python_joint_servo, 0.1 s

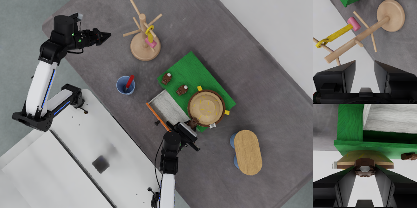R joints 42 70 39 -6 30 21, 315 -134 147, 83 10 -55, -12 99 0, 34. L joints 28 55 68 -54 32 -36, 278 342 290, 79 -17 -59, -40 58 -71, 34. Camera 176 -70 1286, 7 9 -99, 75 -66 0
right.servo_j([0.741, 1.229, 0.685, -0.105, 0.517, 0.359])
right.gripper.move(0.034)
left.servo_j([0.495, 0.960, 1.183, -0.940, 0.558, -0.621])
left.gripper.move(0.034)

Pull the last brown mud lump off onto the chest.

right.servo_j([0.754, 1.214, 0.665, -0.106, 0.527, 0.368])
right.gripper.move(0.027)
